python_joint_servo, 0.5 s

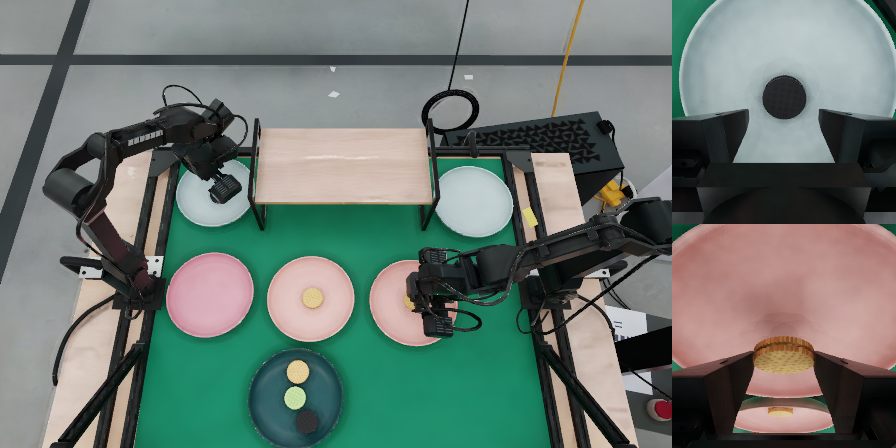R joints 8 80 36 -19 3 7, -29 -166 42, 1 45 -89, -100 1 0, 46. L joints 59 99 65 -57 1 15, 249 312 60, -2 0 -100, 72 70 -2, 58. Camera -281 8 1018, 41 0 -91, 0 -100 0
right.servo_j([0.131, 1.405, 0.625, -0.329, 0.058, 0.127])
right.gripper.move(0.046)
left.servo_j([1.038, 1.729, 1.129, -0.988, 0.010, 0.260])
left.gripper.move(0.058)

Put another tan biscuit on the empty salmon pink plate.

right.servo_j([0.141, 1.439, 0.597, -0.266, 0.064, 0.131])
right.gripper.move(0.032)
left.gripper.move(0.059)
